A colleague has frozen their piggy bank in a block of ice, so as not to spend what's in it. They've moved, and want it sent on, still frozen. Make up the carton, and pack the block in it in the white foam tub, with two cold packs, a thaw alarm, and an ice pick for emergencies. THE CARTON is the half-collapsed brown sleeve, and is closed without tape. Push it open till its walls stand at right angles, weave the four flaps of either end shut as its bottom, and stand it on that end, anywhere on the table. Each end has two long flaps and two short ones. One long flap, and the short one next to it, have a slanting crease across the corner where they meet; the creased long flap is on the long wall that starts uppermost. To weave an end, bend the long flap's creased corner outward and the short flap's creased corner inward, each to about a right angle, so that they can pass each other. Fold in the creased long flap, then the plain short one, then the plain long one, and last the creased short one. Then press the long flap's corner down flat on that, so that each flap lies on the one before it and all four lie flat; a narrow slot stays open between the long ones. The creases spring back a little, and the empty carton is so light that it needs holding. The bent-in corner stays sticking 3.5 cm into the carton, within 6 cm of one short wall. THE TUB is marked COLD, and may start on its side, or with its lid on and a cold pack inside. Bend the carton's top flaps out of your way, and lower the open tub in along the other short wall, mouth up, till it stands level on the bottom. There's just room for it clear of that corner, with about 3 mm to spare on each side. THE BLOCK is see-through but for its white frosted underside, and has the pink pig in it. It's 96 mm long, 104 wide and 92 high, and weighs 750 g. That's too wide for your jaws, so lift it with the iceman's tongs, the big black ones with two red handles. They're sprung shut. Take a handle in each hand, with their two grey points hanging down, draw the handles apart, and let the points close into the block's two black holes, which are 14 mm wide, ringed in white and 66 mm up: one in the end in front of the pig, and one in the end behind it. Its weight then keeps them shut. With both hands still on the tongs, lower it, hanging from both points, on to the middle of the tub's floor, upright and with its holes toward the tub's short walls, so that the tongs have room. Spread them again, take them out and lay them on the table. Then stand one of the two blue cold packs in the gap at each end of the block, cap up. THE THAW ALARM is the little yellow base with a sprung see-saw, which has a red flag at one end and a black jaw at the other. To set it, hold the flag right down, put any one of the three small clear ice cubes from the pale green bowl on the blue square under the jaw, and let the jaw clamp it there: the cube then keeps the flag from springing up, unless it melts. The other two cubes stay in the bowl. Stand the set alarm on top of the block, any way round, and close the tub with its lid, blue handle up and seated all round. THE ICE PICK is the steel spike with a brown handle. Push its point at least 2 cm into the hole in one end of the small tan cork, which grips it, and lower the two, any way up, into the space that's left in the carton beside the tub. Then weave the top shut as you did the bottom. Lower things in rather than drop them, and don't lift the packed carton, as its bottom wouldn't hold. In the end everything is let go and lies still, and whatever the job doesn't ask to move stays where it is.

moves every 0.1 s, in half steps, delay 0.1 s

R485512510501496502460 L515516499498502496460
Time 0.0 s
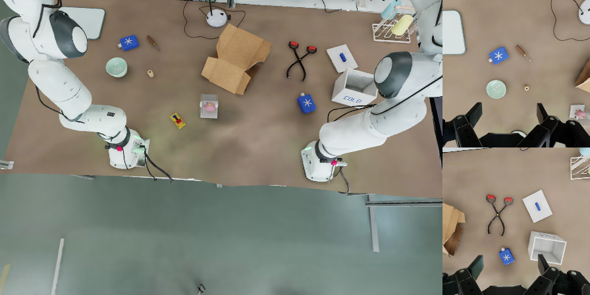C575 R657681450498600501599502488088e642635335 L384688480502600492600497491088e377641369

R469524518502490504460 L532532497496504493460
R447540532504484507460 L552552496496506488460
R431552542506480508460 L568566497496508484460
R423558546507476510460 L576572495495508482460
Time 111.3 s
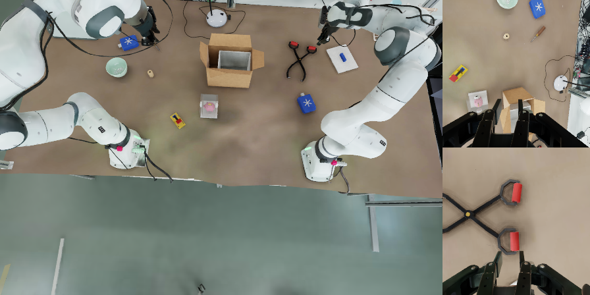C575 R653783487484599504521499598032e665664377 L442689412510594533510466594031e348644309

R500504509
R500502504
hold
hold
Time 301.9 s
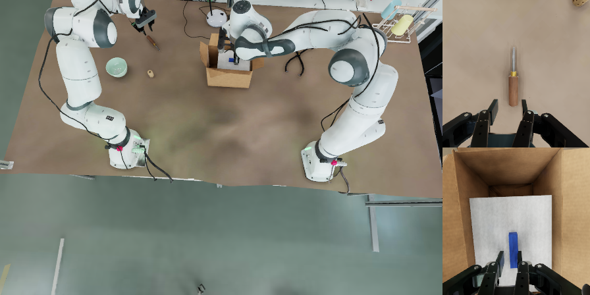C575 R527762437501600506509494599025e613651362 L396783502500600499423499436042e387661397

R474520498492496502500
R474520498492496502500
R474520498492496502500
R474520498492496502500
R474518498492496502500
R476518497494496501500
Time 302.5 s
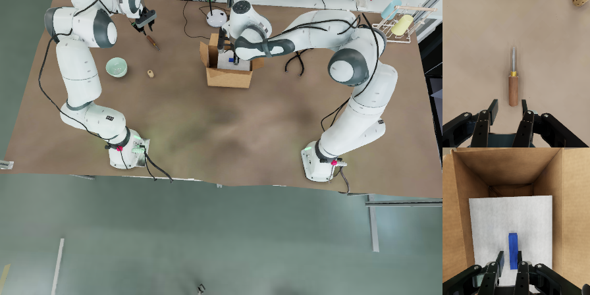C575 R527762437501600505509495599025e613652362 L396783502500600499423499436042e387661397

R479516497494498501500
R483516497494498501500
R485516497494498501500
R485516497
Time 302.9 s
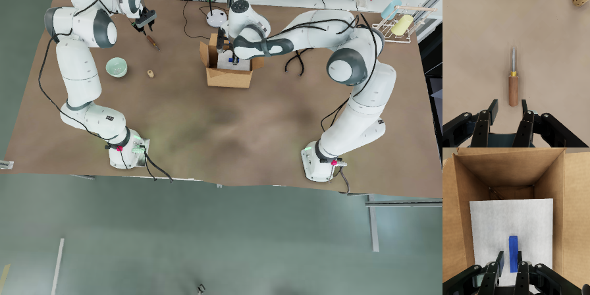C575 R526763437501600505509495600025e612652363 L396783502500600499423499436042e387661397

R487516496
R487516496
R494516496498500501500 L500520496
R498516496503502501500 L500542491
R498516496503502501515 L500564491
R498516496502502499515 L501580493
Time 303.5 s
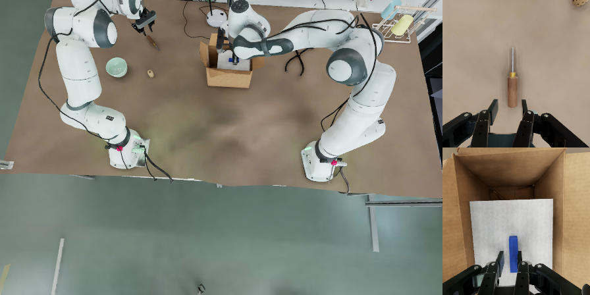C575 R526763437501600505508495600026e612653363 L396786501500600499423499436042e388662397

R500494496502502499514 L504580498
R501472497 L504574503
R501440497 L503556505
R501412497 L502542508
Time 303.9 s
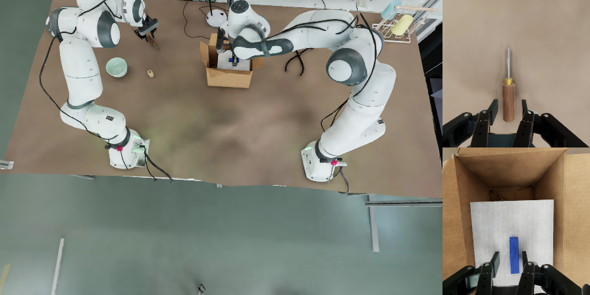C575 R525762437501600505508495600040e612652362 L396797500499600499423498436042e388665400

R504402495 L502528508
R511392495 L503518510
R516388492 L503510510
R521388492 L503508510
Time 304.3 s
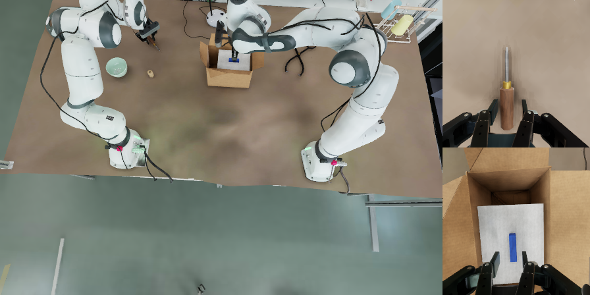C575 R525749437502600506510494599040e613650359 L396799500499600499423498436042e388667401

R544400493498504501500 L503508510
R566414493498508501500 L503508510
R575434493498510501500 L503508510
R593452489498510501500 L501508511501500497460
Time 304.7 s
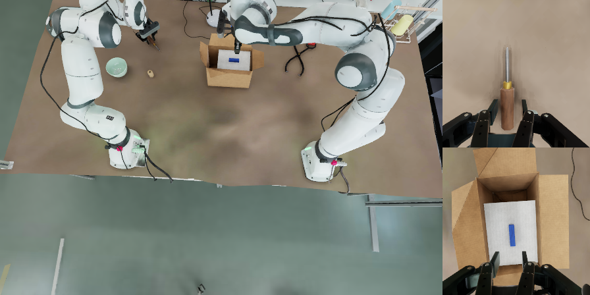C575 R530736438501600506513494599040e616646354 L396800500499600499423499436042e388667401

R604466483498512501500 L500506509502500499460
R613472479497514499500 L500504509502500499460
R597476480499512498500 L501502506500500500475
R597476480500512500500 L501502506500500500477
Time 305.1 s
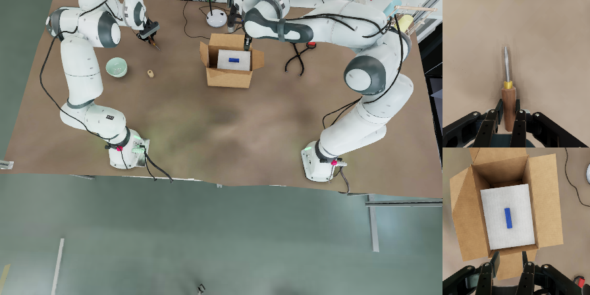C575 R542733438501600504520496598040e621642349 L396800500500600499423500436023e387667402

R600474480500512500500 L501502506500500500478
R610474482501514502500 L501502506500500500477
R596476485503512501500 L501502506
R597474484503512501500 L501494506
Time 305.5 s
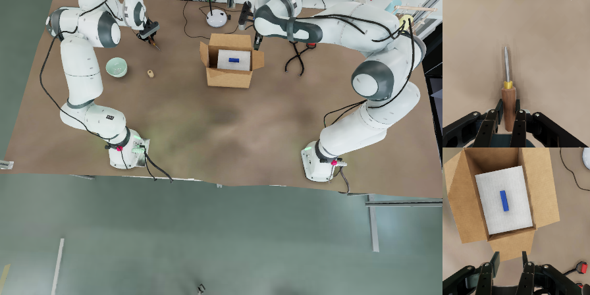C575 R554731437501600503526497596040e625639342 L396800500500600499423500436023e387667402

R599474483503512501500 L500486504500498500490
R605474482501514502500 L499480503
R590476483501512502500 L500480500
R593476484501512502500 L499480494498490501490
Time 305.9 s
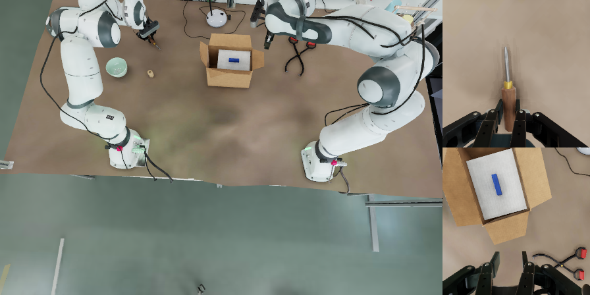C575 R566728437501600502533497594040e628636335 L396799502501600500423501436023e387668402

R596474481501512502500 L499482489498482501490
R605474478501514502500 L497482486498478501490
R590476479501512502500 L497482486498480501490
R594474477499512503500 L496482484498478501490
